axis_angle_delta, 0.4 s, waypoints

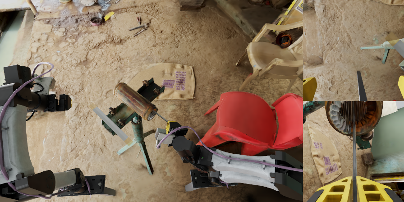R 221 -114 854, 92 28 -28, 36 -27 90, 4. L 272 357 992, 42 0 -91, 1 -100 0, 94. Camera -92 -19 1583, 52 -2 -86, -6 -100 -1

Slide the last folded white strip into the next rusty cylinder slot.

right position: 0.3 0.3 0.0; rotation: -0.99 -0.10 -0.02 0.1; gripper: 0.3
left position: 0.0 0.0 0.0
